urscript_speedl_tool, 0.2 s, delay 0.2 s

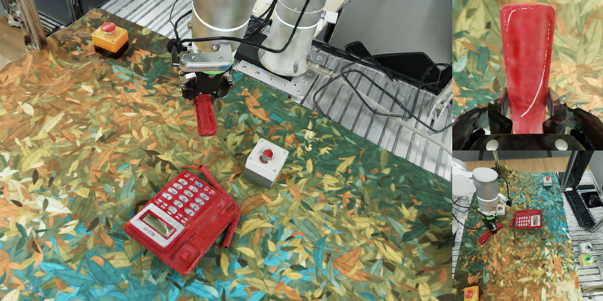R 18 682 646, -5 97 25, -98 -1 -19, 44. Camera 777, 9 80 59, 99 -11 0

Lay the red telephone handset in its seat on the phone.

speedl(in_tool([0.175, 0.044, -0.058, 0.07, 0.10, 0.46]), a=5)
rq_move(245)
